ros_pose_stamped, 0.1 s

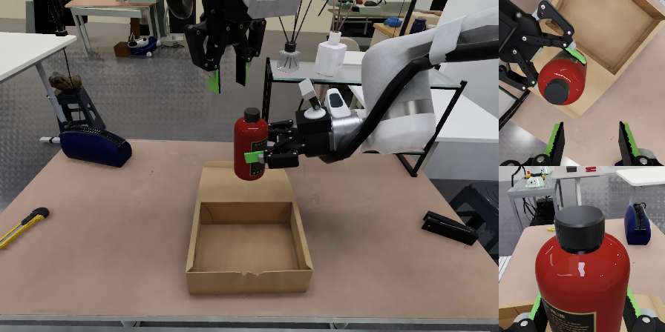R 421 4 226, 6 97 -24, 100 -6 -1, 70. L 406 46 373, 0 0 -100, -65 76 0, 55. Camera -54 20 554, 78 -3 -62, 0 -100 4
right_pose: {position: {x: 0.4211, y: 0.0038, z: 0.2257}, orientation: {x: -0.577, y: -0.536, z: -0.446, w: 0.425}}
right_gripper: {position: 0.0700}
left_pose: {position: {x: 0.4065, y: 0.0465, z: 0.3731}, orientation: {x: -0.344, y: 0.939, z: -0.002, w: 0.000}}
left_gripper: {position: 0.0555}

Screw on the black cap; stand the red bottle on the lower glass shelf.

right_pose: {position: {x: 0.4355, y: -0.0549, z: 0.2204}, orientation: {x: -0.613, y: -0.490, z: -0.480, w: 0.391}}
right_gripper: {position: 0.0295}
left_pose: {position: {x: 0.3925, y: 0.1042, z: 0.3976}, orientation: {x: -0.343, y: 0.939, z: -0.002, w: -0.001}}
left_gripper: {position: 0.0546}
